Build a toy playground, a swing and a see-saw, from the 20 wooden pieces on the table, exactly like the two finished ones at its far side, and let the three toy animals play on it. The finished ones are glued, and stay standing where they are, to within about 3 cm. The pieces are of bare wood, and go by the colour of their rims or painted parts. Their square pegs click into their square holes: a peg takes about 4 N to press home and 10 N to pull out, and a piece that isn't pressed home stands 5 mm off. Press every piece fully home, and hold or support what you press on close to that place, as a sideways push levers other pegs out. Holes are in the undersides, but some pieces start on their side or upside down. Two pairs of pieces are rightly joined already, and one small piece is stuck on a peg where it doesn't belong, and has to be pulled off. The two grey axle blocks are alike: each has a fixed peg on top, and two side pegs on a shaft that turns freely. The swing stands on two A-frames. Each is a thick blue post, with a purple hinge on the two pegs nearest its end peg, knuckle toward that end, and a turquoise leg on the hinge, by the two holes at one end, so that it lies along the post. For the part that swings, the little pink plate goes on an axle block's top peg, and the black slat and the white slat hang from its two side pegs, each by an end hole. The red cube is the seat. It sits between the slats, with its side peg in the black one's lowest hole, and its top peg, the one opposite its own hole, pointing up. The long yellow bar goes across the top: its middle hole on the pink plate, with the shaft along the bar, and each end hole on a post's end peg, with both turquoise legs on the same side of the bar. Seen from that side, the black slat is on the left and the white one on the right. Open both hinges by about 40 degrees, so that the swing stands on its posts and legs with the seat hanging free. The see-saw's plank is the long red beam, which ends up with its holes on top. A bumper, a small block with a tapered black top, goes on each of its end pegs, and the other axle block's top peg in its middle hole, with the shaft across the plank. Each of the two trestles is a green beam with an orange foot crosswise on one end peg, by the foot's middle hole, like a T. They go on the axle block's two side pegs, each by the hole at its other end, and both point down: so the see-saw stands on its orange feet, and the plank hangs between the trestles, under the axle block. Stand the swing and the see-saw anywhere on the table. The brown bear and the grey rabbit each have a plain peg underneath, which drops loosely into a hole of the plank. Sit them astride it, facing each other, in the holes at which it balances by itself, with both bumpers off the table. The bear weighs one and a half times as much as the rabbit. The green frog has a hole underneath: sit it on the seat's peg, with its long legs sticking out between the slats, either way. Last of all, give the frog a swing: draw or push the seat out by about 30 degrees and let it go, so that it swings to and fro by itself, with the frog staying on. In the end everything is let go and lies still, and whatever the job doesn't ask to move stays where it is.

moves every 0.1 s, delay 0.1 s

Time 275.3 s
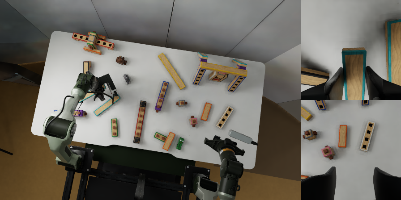C584 R577767238512589544595502469046 L431809298500600501545501411031

L467480473499515501490
L468481472499515501490
L469483470499515501490
L470484468499516501490
L471485468499516501490
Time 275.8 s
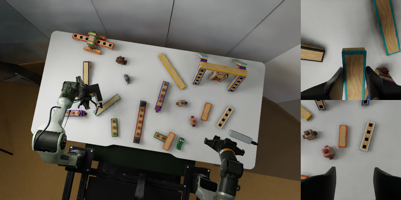C584 R577767238512589544595502469046 L419804289500600501529501404031

L473487466499516500490
L476489466499515500490
L480491469499513500490
L485493474499511500490
L489497478498509500490
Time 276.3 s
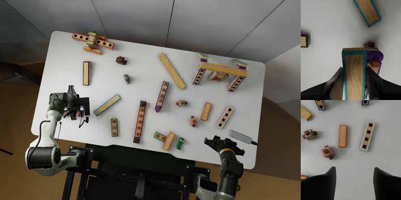C584 R577767238512589544595502469046 L409799276499600502508502400031

L492501481498507500490
L494503484498505500490
L495502487499504500490
L496502491500503500490
L496501493500503500490
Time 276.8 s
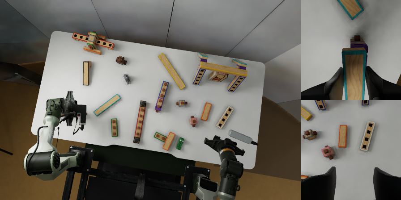C584 R577767238512589544595502469046 L407801269500600498501498400031

L496501493500503500490
L496501493500503500490
L497500495
L498499498
L498498500
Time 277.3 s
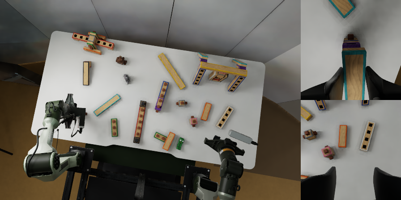C584 R577767238512589544595502469046 L406802267500600497497497400031

L498498500
L498498500
L499498500
hold
hold
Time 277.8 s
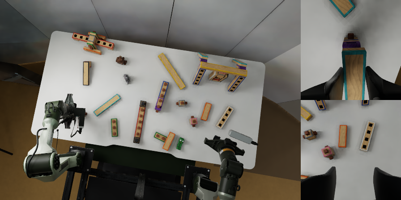C584 R577767238512589544595502469046 L406802267500600498497498400031

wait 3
L500502501
L500504502501499500490
L499505501
L499507500
L499505500
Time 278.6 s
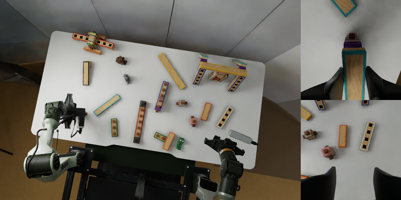C584 R577767238512589544595502469046 L405802267500600500498500400031

L500504499
L500503499
L500503499
L500503499
L500503499
L500502499
hold
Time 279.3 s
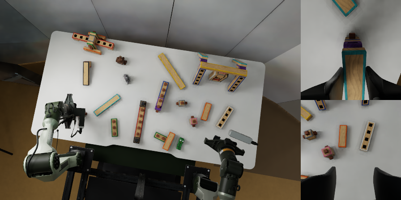C584 R577767238512589544595502469046 L405803267500600499498499400031

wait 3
L500501500
L501502500500501500490
L501503500
L501503500
L500502500
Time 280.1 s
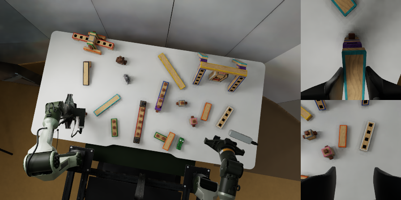C584 R577767238512589544595502469046 L405804267500600499498499400031

L500502500
L500502501
L501502500
L501503500
L501504499
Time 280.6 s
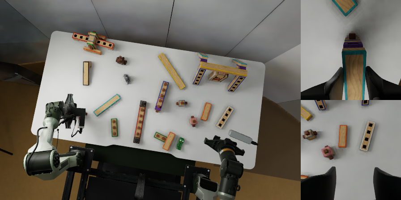C584 R577767238512589544595502469046 L405805267500600499498499400031

L501503499
hold
hold
hold
hold
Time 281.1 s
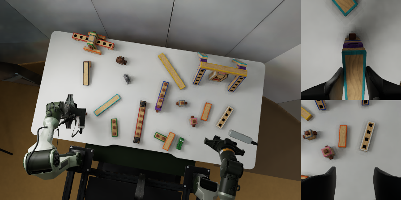C584 R577767238512589544595502469046 L405806267500600499498499400031

L500503498499500500490
L500507497498500500490
L500509495
L501511493496500500490
L501511492496500500490
L501509493496500500490
L500507493
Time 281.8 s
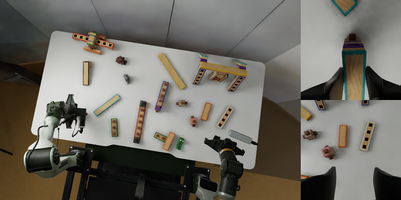C584 R577767238512589544595502469046 L405807267500600499498499400031

L501507493
L501507493
L500503497499501500490
L500499500500501500490
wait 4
L501499500500500507490
L502497500501500514490
L503496500501499519490
L501496500501499521490
L499496499501499522490
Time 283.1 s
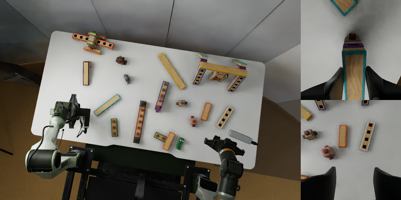C584 R577767238512589544595502469046 L407806267487599499497499400031

L499496500501499522490
L500496500501499523490
L500497501501498523490
L500497501501498523490
L500497500501498523490
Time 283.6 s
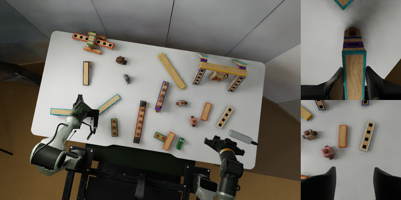C584 R577767238512589544595502469046 L408805267458591501496499400031

L501497500501498522490
L503497500501499522490
L502498500501499515490
L501499501501499509490
L500499501501499503490
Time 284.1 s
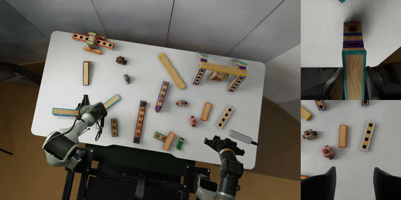C584 R577767238512589544595502469046 L408804267436577501497499400031

hold
hold
hold
L500500501501499501519
L500500500500500501519
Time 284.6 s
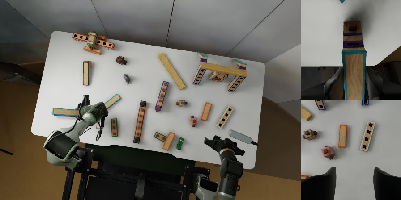C584 R577767238512589544595502469046 L408804267435576501498499400032

L500500501500500501516
L500498501
L500498501
L500498501
L500498501
L500498501
L500498501
L510490501501499498500
